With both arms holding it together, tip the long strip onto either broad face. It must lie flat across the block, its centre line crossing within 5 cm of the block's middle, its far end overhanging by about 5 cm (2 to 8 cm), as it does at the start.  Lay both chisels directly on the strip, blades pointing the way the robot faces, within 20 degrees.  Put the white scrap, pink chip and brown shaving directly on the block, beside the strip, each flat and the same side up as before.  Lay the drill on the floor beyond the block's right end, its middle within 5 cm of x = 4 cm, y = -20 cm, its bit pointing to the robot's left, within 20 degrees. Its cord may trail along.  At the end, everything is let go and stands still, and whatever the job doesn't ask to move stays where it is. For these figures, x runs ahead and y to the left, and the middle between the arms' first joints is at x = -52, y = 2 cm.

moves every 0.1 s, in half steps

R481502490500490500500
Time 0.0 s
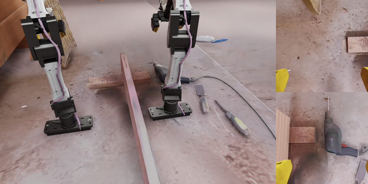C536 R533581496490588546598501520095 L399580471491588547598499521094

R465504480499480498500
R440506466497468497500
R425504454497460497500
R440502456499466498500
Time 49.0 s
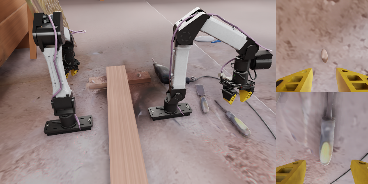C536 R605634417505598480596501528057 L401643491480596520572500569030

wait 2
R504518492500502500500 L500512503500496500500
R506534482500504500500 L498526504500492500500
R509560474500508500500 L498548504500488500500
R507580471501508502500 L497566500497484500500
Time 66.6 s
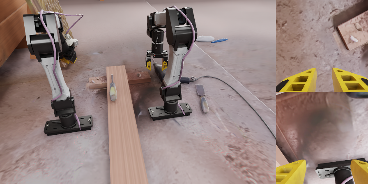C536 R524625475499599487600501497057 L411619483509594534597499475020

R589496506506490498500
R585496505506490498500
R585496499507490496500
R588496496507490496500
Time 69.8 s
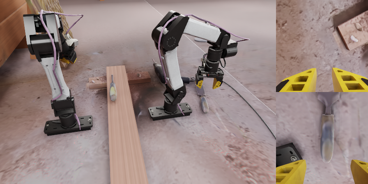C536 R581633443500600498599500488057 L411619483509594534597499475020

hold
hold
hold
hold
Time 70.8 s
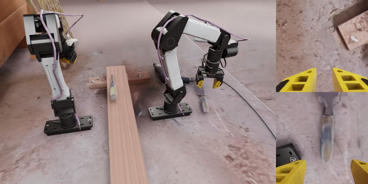C536 R581633443500600499599500490057 L411619483509594534597499475020

R500538497498506501500
R499562496498508501500
R504572499499510498500
R510556499500510497500
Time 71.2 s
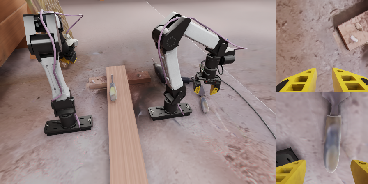C536 R578642442497600498599503488057 L411619483509594534597499475020

R515548503500508494500
R519540505502506493500
R514542504502504496500
R511530504
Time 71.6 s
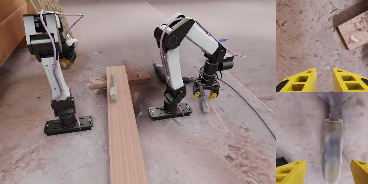C536 R579648442499600499599501487057 L411619483509594534597499475020

R511524504
R511522504
R505524503
R504524502
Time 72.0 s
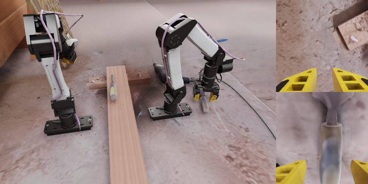C536 R580651442500600499599500487057 L411619483509594534597499475020

R504522502
R504522502
R503520500
R503514500
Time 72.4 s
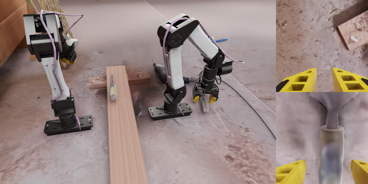C536 R580654442500600500599500487057 L411619483509594534597499475020

R501510502
R501506502
R498506501
R498506501
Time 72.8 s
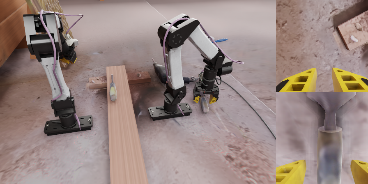C536 R581654443501600500599499486057 L411619483509594534597499475020

R498506501
R498504501
hold
hold
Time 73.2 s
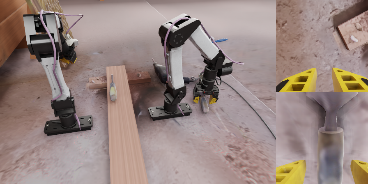C536 R580655443500600499599500485057 L411619483509594534597499475020

hold
R500500500500502500461
R500500500500500500461
R500500500500500500477
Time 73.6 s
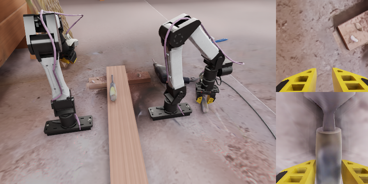C536 R581655443500600499599500485031 L411619483509594534597499475020

R500500500498500501488
R500500500498500501488
R500500500498500501488
R500488500
R500476500
R500454500
R503434500
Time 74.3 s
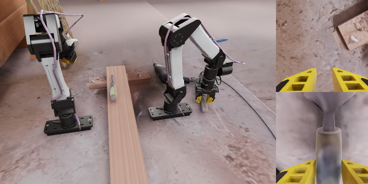C536 R579653442497600498599503484031 L411619483509594534597499475020

R508412504
R507400502500500494490
R500426500
R492454496
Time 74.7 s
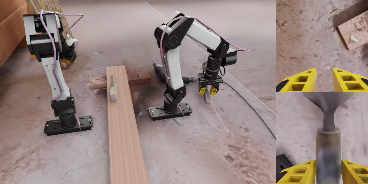C536 R582642443500600499599500484031 L411619483509594534597499475020

R488480495
R492484496
R500484500
R504484502500498494490
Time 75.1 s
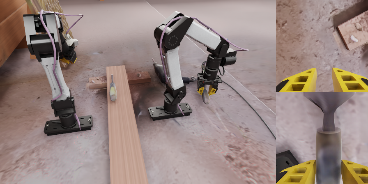C536 R580641442497600498599503483031 L411619483509594534597499475020

R507486502502498493490
R508488501500498494490
R508492501
R506496500
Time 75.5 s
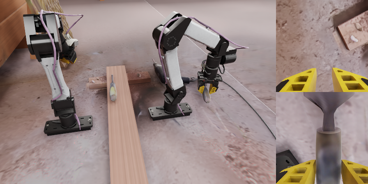C536 R580640443499600499599501484031 L411619483509594534597499475020

hold
hold
hold
R498480510
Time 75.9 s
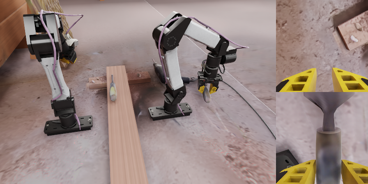C536 R580639443499600499599500484031 L411619483509594534597499475020

R494458521
R485448544500498500490
R474450559
R464462556500502503490
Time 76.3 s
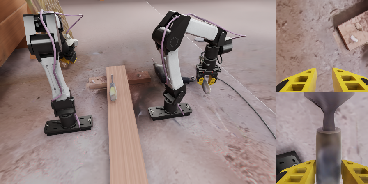C536 R579632451502600499600498491031 L411619483509594534597499475020

R457476557500506506490
R455486561500508506490
R459492563498508504490
R453494563498508504490
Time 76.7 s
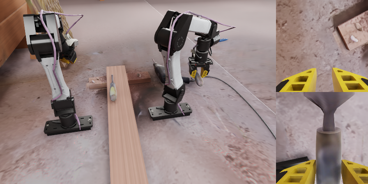C536 R572628462501600499600499495031 L411619483509594534597499475020

R448496559500508503490
R446496553500508503490
R438498547500508503490
R433500541500508503490
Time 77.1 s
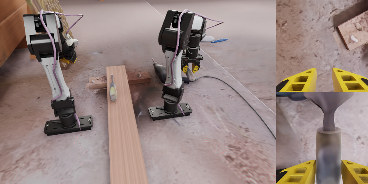C536 R563627470501600499600499498031 L411619483509594534597499475020

R432500537500508503490
R427500528500508503490
R424500525500510503490
R426500520500508503490
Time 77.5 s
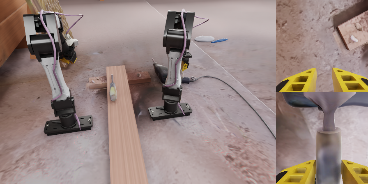C536 R550627475501600499600499502031 L411619483509594534597499475020

R423500517501508502490
R421500514501508502490
R422500513501508502490
R420500510501510502490
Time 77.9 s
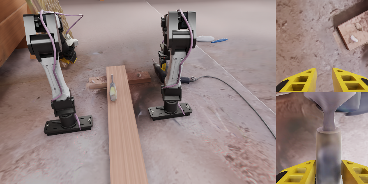C536 R537627477501600499600499506031 L411619483509594534597499475020

R420500510501510502490
R421502509501510502490
R421504506500510503490
R420504504500510503490
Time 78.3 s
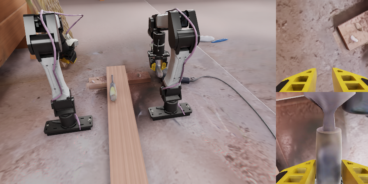C536 R523627477502600499600498509031 L411619483509594534597499475020

R420502504501508502490
R416502503501508502490
R415502501501508502490
R419502500501508502490
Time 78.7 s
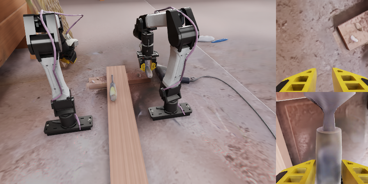C536 R510626476502600499599498512031 L411619483509594534597499475020

R418502499503508503490
R415502495503508503490
R420502494503508503490
R415504493503506503490
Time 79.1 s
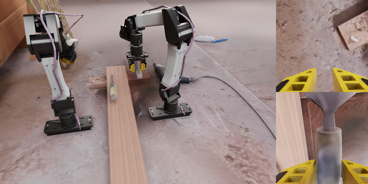C536 R497626473502600499599498515031 L411619483509594534597499475020

R414504491501506502490
R415504493501506502490
R421520493501506502490
R432532494501506502490
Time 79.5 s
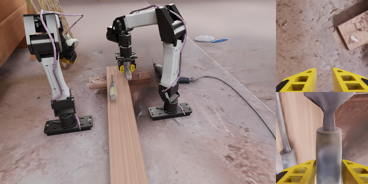C536 R484627470502600499599498517031 L411619483509594534597499475020

R451534497501506502490
R464540504501508504490
R475540508502508506490
R482544507503508503490
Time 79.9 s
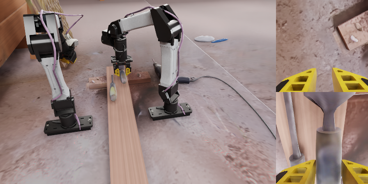C536 R479631470500600500599500516031 L411619483509594534597499475020

R491540502
R496540501
R497536503
R500538503
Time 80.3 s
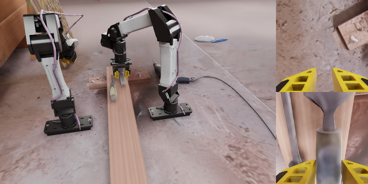C536 R478634470500600500599500515031 L411619483509594534597499475020

R501538502
R501540502
R501538502
R501534502
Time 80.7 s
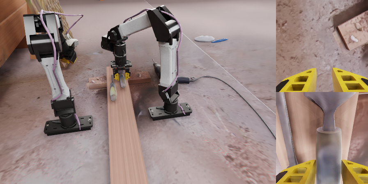C536 R478637470500600500599500515031 L411619483509594534597499475020

R501528502
R501522502
R501520502
R503520500
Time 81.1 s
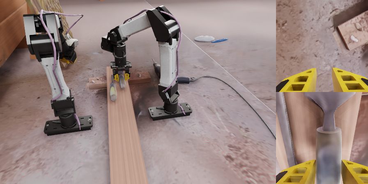C536 R477638470500600500599500514031 L411619483509594534597499475020

R504518499
R503510500
R503506500
R503506500
R504506499
R504506499
R504506499
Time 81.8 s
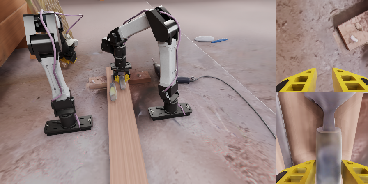C536 R478639470501600500599499514031 L411619483509594534597499475020

R504506499499500498515
R504506499499500498515
R504504499499500498512
hold
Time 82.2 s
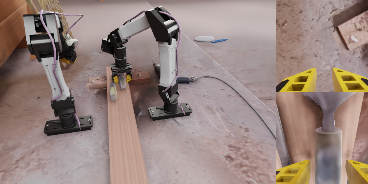C536 R478640470501600500599499514044 L411619483509594534597499475020

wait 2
R498480501
R498462501
R498434501
R501414502
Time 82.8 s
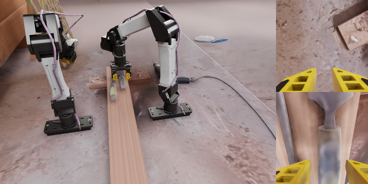C536 R477636471501600499599499514044 L411619483509594534597499475020

R527416511503498497506
R555426522506496495506
R558446519505496493500
R567466530508494491508
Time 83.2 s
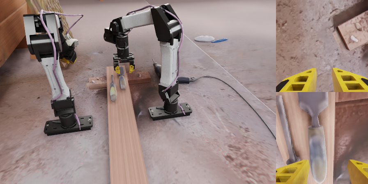C536 R482628474503600500599497512051 L411619483509594534597499475020

R568480537509492492508
R572488542512490493505
R581494544514490491509
R580498545515488493508
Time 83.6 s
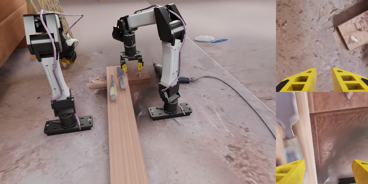C536 R493628480507600503599493512062 L411619483509594534597499475020

R570498546515488493505
R571498550518488493508
R571498553518486493508
R569498551518486493505
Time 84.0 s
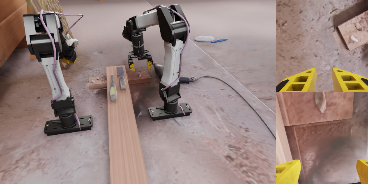C536 R505630486511599507599488512071 L411619483509594534597499475020

R569496554518486493508
R570496556518486490508
R568496553516486491505
R571498553518486490509
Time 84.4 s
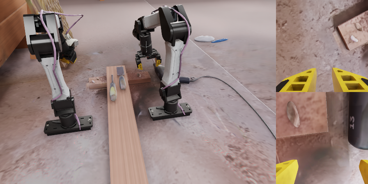C536 R516631493515598511598484513080 L411619483509594534597499475020

R569498551518486490508
R567496551518486490505
R545492541515488493500
R536490537513488494508
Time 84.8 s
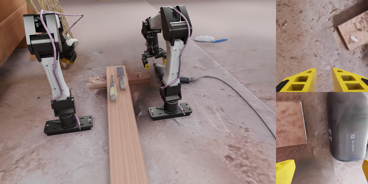C536 R525633499518597516597480515088 L411619483509594534597499475020

R531492531512490495508
R534496529512492495505
R532496525510494494500
R526498522509492495500
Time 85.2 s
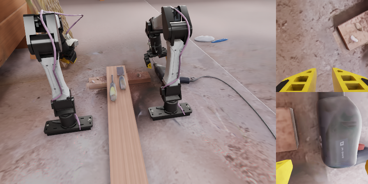C536 R530633502519596519596478516093 L411619483509594534597499475020

R521496522509494495500
R521496522507494496500
R521498519506494495500
R520498517506496495500
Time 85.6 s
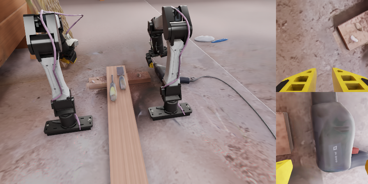C536 R532633505519596521596477517093 L411619483509594534597499475020

R516500516505496496500
R513500513505496496500
R511500509
R506498508
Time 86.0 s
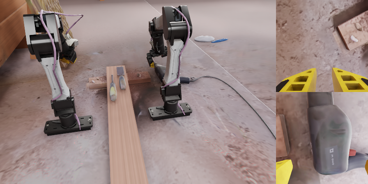C536 R534633506520596522596476517093 L411619483509594534597499475020

R505498506
R505498506
R505498503
R505498503
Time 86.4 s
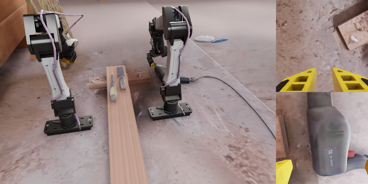C536 R534633506520595523595475518093 L411619483509594534597499475020

hold
hold
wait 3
R503508497492502499500
R509518495483504499500
